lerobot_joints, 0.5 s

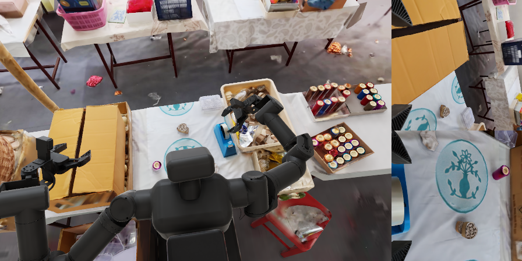R joints 134 -123 -134 -86 -21 10 80, 472 -212 145, -9 67 -73, 99 11 -2, 108. L joints 63 49 118 -137 82 75 -41, 270 439 424, 75 -29 -59, -38 -93 -2, 108. Camera -193 -15 1288, 49 -3 -87, -10 -99 -2
{"right_j1.pos": 133.8, "right_j2.pos": -123.2, "right_j3.pos": -133.7, "right_j4.pos": -86.2, "right_j5.pos": -20.9, "right_j6.pos": 10.2, "right_j7.pos": 80.1, "right_grip.pos": 100, "left_j1.pos": 63.0, "left_j2.pos": 48.7, "left_j3.pos": 118.3, "left_j4.pos": -136.6, "left_j5.pos": 82.1, "left_j6.pos": 75.2, "left_j7.pos": -41.5, "left_grip.pos": 100}

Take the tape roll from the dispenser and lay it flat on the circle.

{"right_j1.pos": 134.7, "right_j2.pos": -124.1, "right_j3.pos": -134.7, "right_j4.pos": -78.0, "right_j5.pos": -22.4, "right_j6.pos": -0.7, "right_j7.pos": 84.8, "right_grip.pos": 100, "left_j1.pos": 63.0, "left_j2.pos": 48.7, "left_j3.pos": 118.3, "left_j4.pos": -136.6, "left_j5.pos": 82.1, "left_j6.pos": 75.2, "left_j7.pos": -41.5, "left_grip.pos": 100}
